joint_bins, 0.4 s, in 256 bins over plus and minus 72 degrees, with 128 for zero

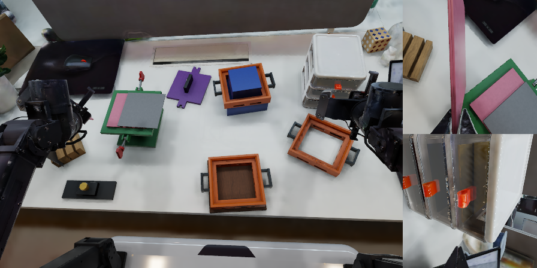R joints 1 80 48 2 7 -85, 423 -323 156, 84 -11 -53, 52 -7 85, 0. L joints 1 65 66 -46 -22 -45, 316 383 233, 61 38 -69, 72 -63 29, 3. Camera -11 -9 742, 48 12 -87, 6 -99 -11

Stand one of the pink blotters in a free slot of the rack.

128 128 128 128 128 128 0 168 154 155 100 154 180 0
